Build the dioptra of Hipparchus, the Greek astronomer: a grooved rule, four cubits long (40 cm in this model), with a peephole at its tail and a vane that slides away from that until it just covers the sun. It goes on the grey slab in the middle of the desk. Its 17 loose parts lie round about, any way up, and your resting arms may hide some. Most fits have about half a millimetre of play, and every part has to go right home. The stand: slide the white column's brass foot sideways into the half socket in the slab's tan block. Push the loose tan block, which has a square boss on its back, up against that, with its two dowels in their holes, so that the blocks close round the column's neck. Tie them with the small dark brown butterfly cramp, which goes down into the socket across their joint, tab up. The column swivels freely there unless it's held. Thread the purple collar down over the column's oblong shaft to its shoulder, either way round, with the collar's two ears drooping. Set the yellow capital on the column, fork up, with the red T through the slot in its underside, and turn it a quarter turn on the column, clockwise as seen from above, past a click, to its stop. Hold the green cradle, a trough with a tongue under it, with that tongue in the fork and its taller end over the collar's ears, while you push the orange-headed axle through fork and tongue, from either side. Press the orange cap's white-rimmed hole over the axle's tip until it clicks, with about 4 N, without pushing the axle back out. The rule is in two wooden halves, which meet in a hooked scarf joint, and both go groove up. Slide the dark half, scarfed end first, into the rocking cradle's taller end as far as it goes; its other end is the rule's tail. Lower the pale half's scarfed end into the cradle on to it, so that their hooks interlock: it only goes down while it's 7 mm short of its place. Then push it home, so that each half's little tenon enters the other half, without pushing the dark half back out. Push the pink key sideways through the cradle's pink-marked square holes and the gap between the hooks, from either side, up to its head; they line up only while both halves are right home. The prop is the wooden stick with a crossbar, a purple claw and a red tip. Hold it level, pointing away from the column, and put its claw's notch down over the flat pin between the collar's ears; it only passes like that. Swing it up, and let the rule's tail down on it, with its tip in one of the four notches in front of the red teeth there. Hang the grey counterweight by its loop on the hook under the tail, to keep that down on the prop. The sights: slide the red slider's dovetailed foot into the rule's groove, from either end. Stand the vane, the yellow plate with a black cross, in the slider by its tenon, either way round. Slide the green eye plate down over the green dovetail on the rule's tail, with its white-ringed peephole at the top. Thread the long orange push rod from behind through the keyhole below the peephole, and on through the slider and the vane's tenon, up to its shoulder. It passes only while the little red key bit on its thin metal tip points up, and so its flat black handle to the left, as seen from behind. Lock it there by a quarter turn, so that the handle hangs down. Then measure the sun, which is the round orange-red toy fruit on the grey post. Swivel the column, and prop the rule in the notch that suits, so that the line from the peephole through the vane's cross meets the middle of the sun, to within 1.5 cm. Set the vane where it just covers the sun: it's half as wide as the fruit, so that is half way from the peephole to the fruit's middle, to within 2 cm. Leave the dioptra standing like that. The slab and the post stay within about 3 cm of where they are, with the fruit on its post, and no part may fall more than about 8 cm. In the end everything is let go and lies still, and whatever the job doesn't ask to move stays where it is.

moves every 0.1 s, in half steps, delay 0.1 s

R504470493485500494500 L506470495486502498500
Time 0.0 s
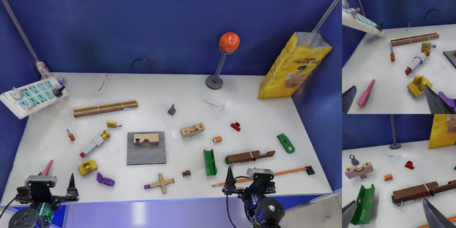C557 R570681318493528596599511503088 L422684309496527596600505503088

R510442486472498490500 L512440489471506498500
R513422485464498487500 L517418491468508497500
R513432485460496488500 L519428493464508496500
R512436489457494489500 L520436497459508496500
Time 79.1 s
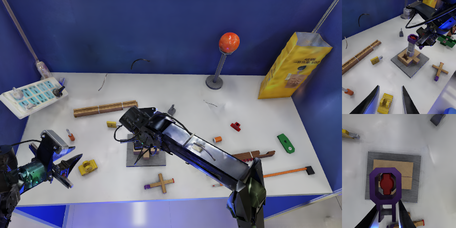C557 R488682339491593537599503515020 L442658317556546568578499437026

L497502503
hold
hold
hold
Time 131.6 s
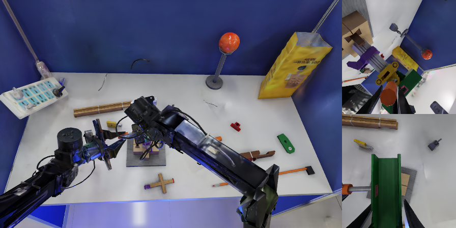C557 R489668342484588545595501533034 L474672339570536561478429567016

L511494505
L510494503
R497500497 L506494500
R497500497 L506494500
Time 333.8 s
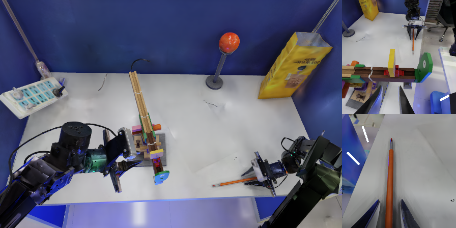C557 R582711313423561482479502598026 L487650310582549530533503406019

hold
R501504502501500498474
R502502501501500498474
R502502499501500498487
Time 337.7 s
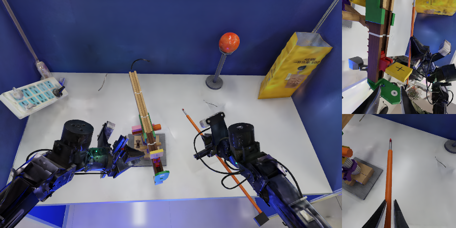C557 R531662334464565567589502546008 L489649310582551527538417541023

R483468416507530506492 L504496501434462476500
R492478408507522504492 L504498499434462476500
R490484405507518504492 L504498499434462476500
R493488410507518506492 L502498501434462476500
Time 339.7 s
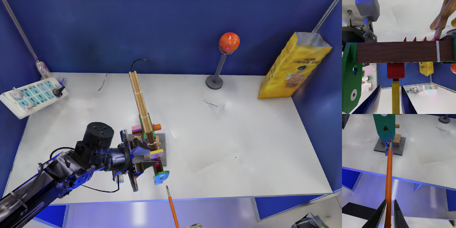C557 R512663268479562576596499527008 L499653312584549524474497597023

R481488507506496508492
R484488504506496508492
R484488504506498508492
R484488504505498510492
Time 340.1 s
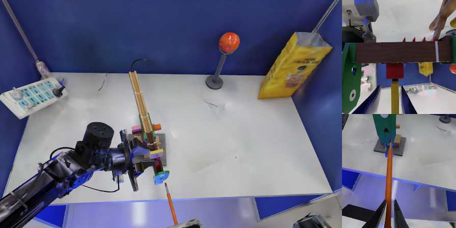C557 R512663268479562576596498528009 L499653313583549524474497596023

R485488502505498510492
R489492501504498507492
R494494500
R496498501
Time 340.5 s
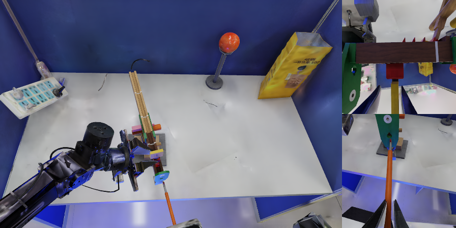C557 R510662269476559577596501529009 L499653313583549524474497596023

hold
hold
hold
hold
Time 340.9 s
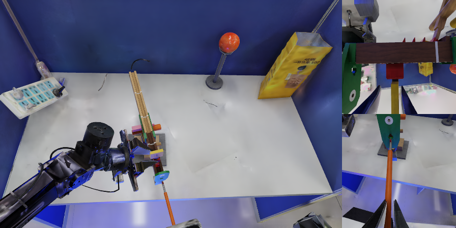C557 R510662269476559577596502529009 L499653313583549524474497596023

R500498500
R499496502501502498492
R499496502
hold
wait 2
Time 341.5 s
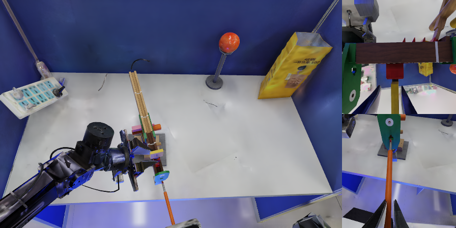C557 R510661269476559577596501529009 L499653313583549524474497596023

R499500504
R498500506
R497500512
R494498515502498501492
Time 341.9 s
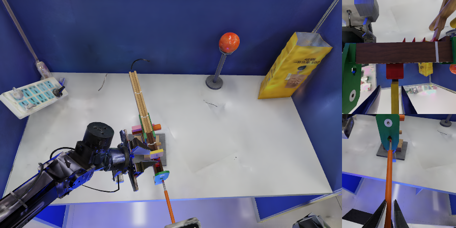C557 R510661270477559577596501528009 L499653313583549524474497596023

R492498519
R492500519
R491500522
R491498524
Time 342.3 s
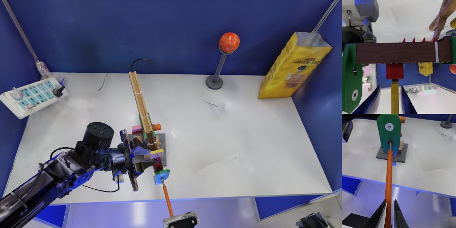C557 R509661274477559578596500528009 L499653313583549524474497596023

R491498524
R492498521
R491500516
R493500508
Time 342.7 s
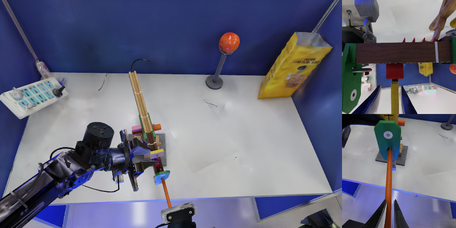C557 R508661278477559578596500528009 L499653313583549524474497596023

R493500508
R494498513
R494498515
R494498513
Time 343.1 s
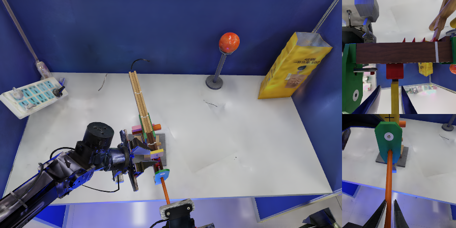C557 R507661280477559578596500528009 L499653313583549524474497596023

R496500507
R495500503
hold
hold
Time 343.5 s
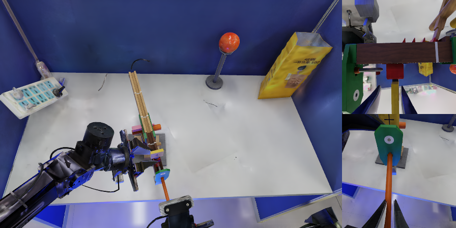C557 R507661281477559578596500529009 L499653313583549524474497596023

hold
R497498503499500504492
R498498506496500505492
R497498512
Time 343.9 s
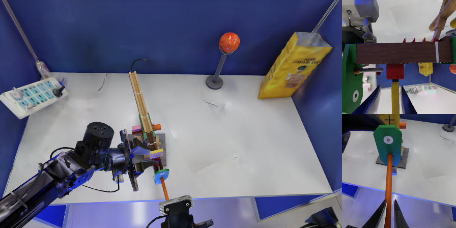C557 R507661282476559577596502529009 L499653313583549524474497596023

R494500515
R492502519
R490502520
R489500522
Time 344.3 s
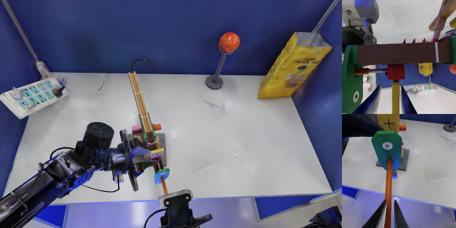C557 R506661286476559577596502529009 L499653313583549525473497596023

R490500518
R492500514
R494502507
R494502507
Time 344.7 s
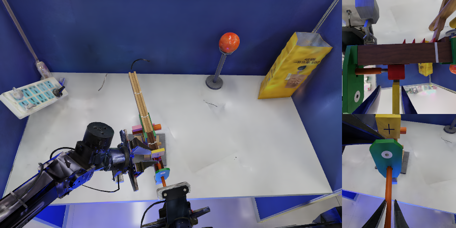C557 R505660289476559577596502528009 L499653313583549525473497596023

R493500508
R492500512
R491500510
R493502504
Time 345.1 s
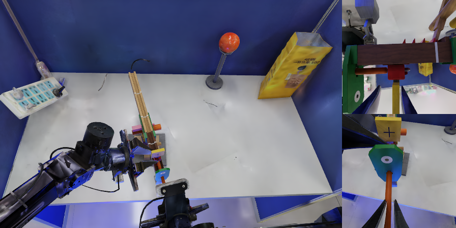C557 R504660291476559577596501529009 L499653313583549525473497596023

R494502500
R494500498
R496500499
R497500497
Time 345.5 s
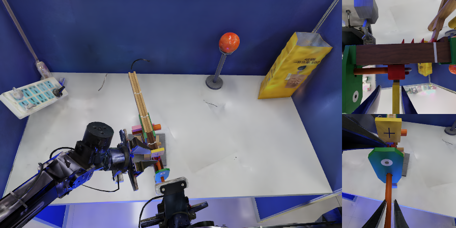C557 R504660291476559577596501529009 L499653313583549525473497596023

R497500497
R496502499
hold
hold
hold
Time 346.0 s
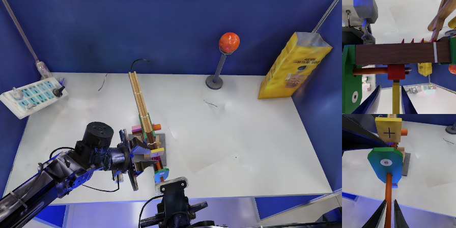C557 R504660291475559577596503529009 L499653313583549525473497596023

hold
R500500500505500485492
R500498500509500471492
R504498501511502462492
R506498502512502460492
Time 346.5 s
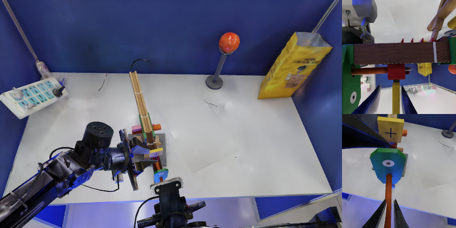C557 R503661291483560579595488529008 L499653313583549525473497596024

R506500502510502474514
R506500502505500489514
R506496502503500497511
R504494501
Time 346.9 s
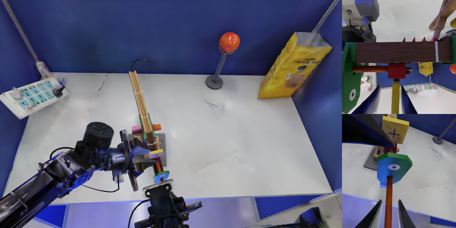C557 R503661291490559580593478528021 L499653313584549524474497596024

R504496501
R504496501
R503496503
R501500502495500524500
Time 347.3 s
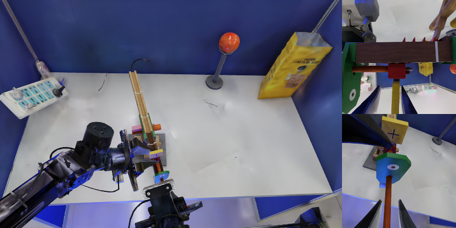C557 R504661291490558581593477528021 L499653313584549524474497596024

R501504502488500549500
R494504498481498563500
R487504496479496565500
R485504495478496567500
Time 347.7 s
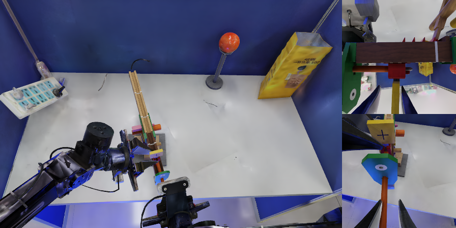C557 R505661292471558576595511528021 L499653313584549524474497596024

R485500495478496567500
R483498495478494567500
R483496495480494569500
R483494493480494569500
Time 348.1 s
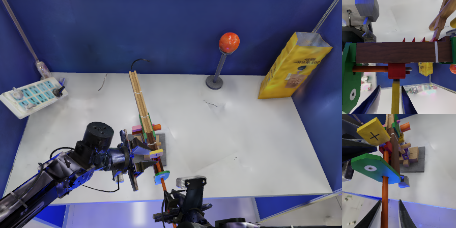C557 R505661292448550569582551525021 L499653313584549524474497596024

R481492492479494571500
R481490492479492571500
R483486495481492572500
R483484493488494549479
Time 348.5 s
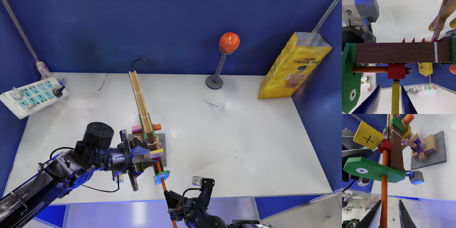C557 R505661292430532564554582518021 L499653313583549525473497596024

R485482494495494526479
R489490495497494510491
R492494493498494506492
R492494493499496504492
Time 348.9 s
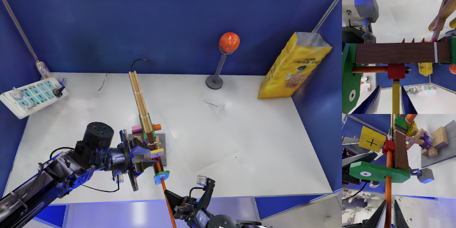C557 R504660292427527563547587516008 L499653313583549525473497596024

R492494493499496504492
R495496496506498479492
R497496497513498456492
R500502500518500439492
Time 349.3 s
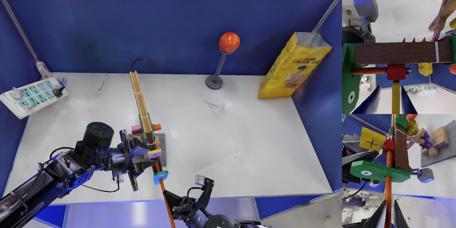C557 R503659292430534563556581518008 L499653313583550525473497596024

R504504501520500433492
R506504500520500431492
R509506498520500431492
R509506498520500431492
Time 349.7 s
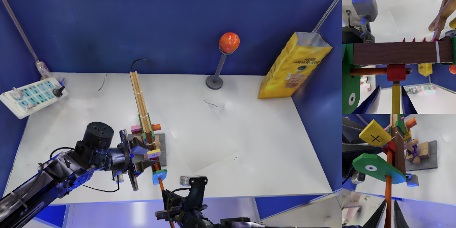C557 R502660292449551569583549526008 L499653313583550525473497596024

R510506501520500431492
R512506501518500430492
R515506500518500430492
R516506501521502429492
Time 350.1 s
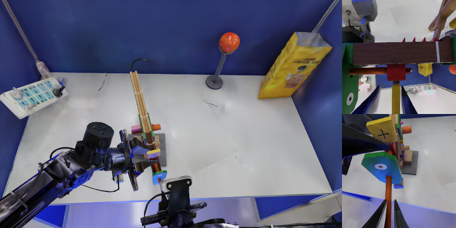C557 R502661292472559576595508529008 L499653313583550525473497596024

R516504501521502429492
R515504500512500453492
R515502500504500478492
R510500501500500492492
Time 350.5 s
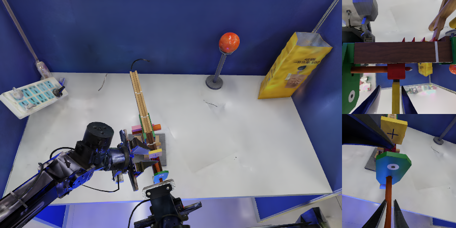C557 R503661292489558581594479528008 L499653313583549525473497596024

R508500500
R506500500
R506500500
R506502500
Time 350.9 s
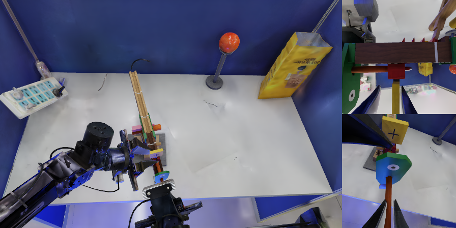C557 R504661292490558581593477528008 L499653313583549525473497596024

R504502499
hold
hold
hold
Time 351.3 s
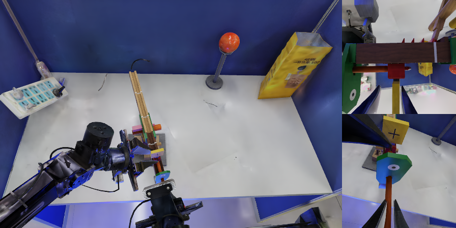C557 R504661292491558581593477528008 L499653313583549525473497596024

hold
R500500500500500500516 L499500504500498500493
R500498500500500500516 L497500510500500500493
R500498500500500500513 L496498513500500500492
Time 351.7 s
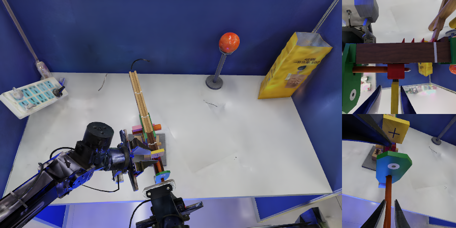C557 R504662292491558581593476528022 L499653313583549525473497596018

R499496502 L496498513
R496474501499500510500 L498496508500500500494
R494450500496500520500
R522444511493498531510 L500498500500500500487
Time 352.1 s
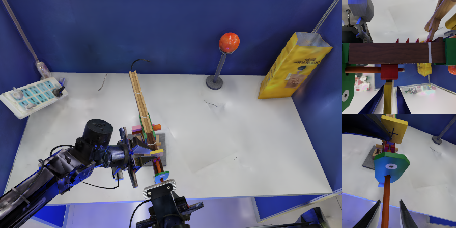C557 R504658291488559580594481528023 L499653315583549525473498596011

R552452522490496535510 L500498500500500500489
R578466533487494536512 L499500502502500501492
R587478538485492535507 L499500502502500501492
R551488524492492521500 L494498521504500501492
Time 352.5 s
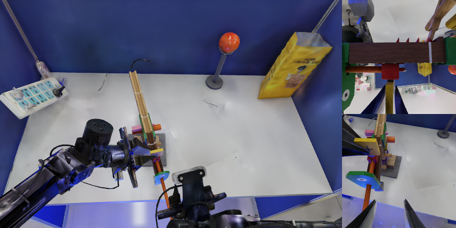C557 R519651297473562574595507530039 L499653315584549524473497596008

R508492507498494508500 L488496540
R489500501 L481494557506498502492
R493498502 L480496561
R495494503 L489496538
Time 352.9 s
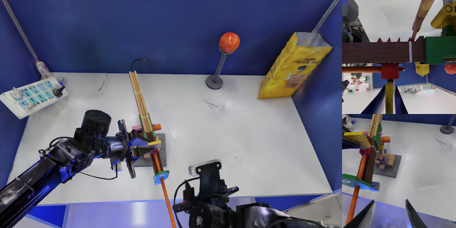C557 R521651297470562572594509532039 L496652324583549525473496596008

R495494503 L495498515
R495496503
R498496501
hold
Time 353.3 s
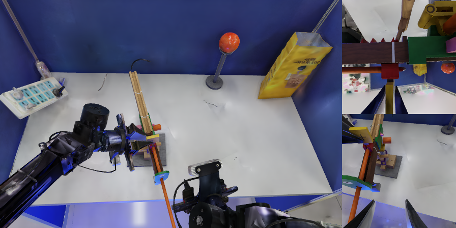C557 R520651297469562572594510532039 L496652325583549526473495596008

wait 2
L495498517
L491498529
L490498535
L494498519
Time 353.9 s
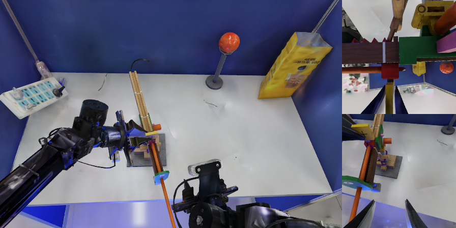C557 R520651297469562572594510532039 L495652330583549526473495596008

L495498515
L496498513
L495498517
L495498515
